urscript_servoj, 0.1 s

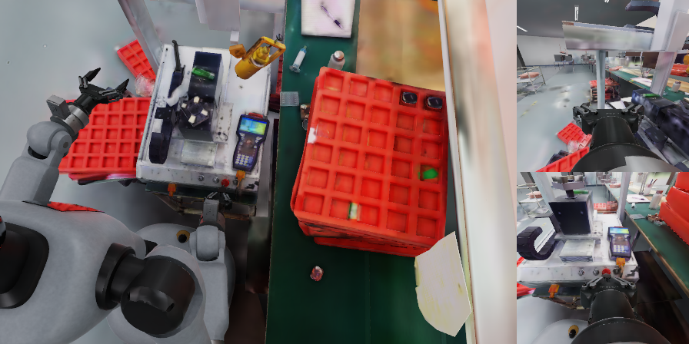R joints -109 70 18 117 15 -26 13, 306 -187 -33, 71 9 -70, 12 -99 0, 0. L joints 85 -77 -33 -116 -12 26 4, 537 214 170, 95 -15 -28, -16 -99 2, 102. Camera 68 -357 1116, 27 5 -96, 24 -97 1
servoj([-1.8941, 1.2246, 0.3071, 2.0358, 0.2592, -0.4481, 0.2254]) # right
rq_move(255) # right
servoj([1.4907, -1.3509, -0.5841, -2.0219, -0.2157, 0.4499, 0.0748]) # left
rq_move(0) # left

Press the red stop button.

servoj([-1.8751, 1.2224, 0.2986, 2.0130, 0.2609, -0.4406, 0.2248]) # right
